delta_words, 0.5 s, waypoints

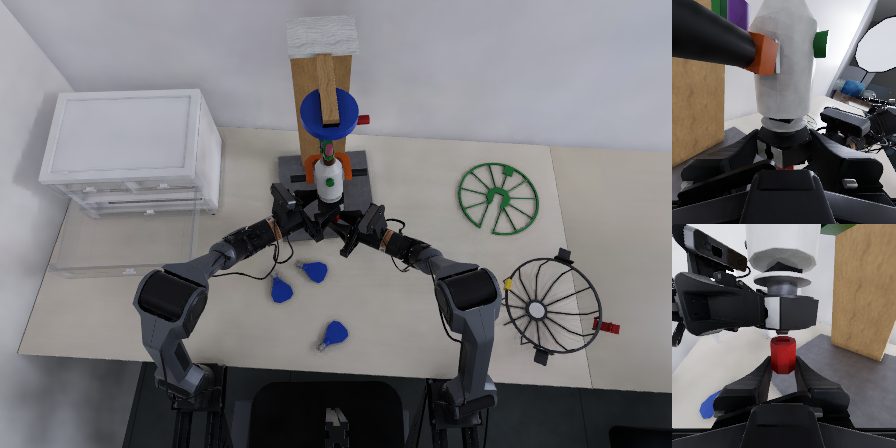R 14 955 398, -87 16 46, 49 20 85, 28. L -3 888 413, 85 11 52, 53 -27 -81, 62. Camera 1088, 2 93 37, 100 -2 0

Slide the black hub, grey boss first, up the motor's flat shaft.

R left 4 down 1 away 4 tipaway 0 close 28 L right 1 up 1 tipaway 0 close 41
